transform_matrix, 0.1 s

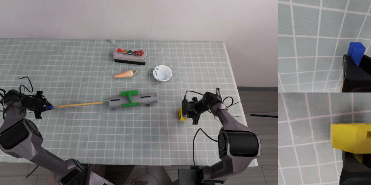R 291 -262 39, 2 17 -99, 100 -9 1, 18. L 316 496 53, 19 -19 -96, 98 12 17, 16. Camera 7 4 917, 42 0 -91, 2 -100 0
right matrix: 0.092 0.995 0.022 0.291 0.982 -0.095 0.166 -0.262 0.168 0.007 -0.986 0.039; gripper: 0.018
left matrix: -0.082 0.978 0.190 0.316 0.975 0.118 -0.188 0.496 -0.207 0.170 -0.964 0.053; gripper: 0.016

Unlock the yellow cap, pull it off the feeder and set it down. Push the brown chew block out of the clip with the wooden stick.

right matrix: 0.086 0.996 0.020 0.291 0.982 -0.088 0.167 -0.262 0.168 0.006 -0.986 0.038; gripper: 0.048
left matrix: -0.082 0.978 0.190 0.316 0.975 0.118 -0.189 0.496 -0.207 0.170 -0.964 0.053; gripper: 0.000
